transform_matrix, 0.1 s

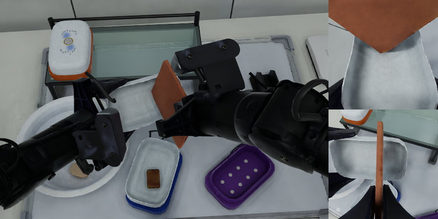R 296 -31 251, 55 39 -74, 40 -90 -17, 6. L 340 64 191, 68 -61 -40, -58 -12 -80, 77. Camera 2 7 729, 52 -2 -85, -5 -100 -1
right matrix: 0.732 0.401 0.551 0.296 0.200 -0.900 0.388 -0.031 0.651 -0.174 -0.739 0.251; gripper: 0.006
left matrix: -0.441 -0.582 0.683 0.340 -0.783 -0.124 -0.610 0.064 0.439 -0.804 -0.401 0.191; gripper: 0.077

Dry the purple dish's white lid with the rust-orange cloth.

right matrix: 0.738 0.371 0.563 0.300 0.203 -0.918 0.340 -0.046 0.643 -0.137 -0.753 0.246; gripper: 0.000
left matrix: -0.441 -0.581 0.683 0.340 -0.782 -0.123 -0.610 0.064 0.439 -0.804 -0.401 0.191; gripper: 0.066
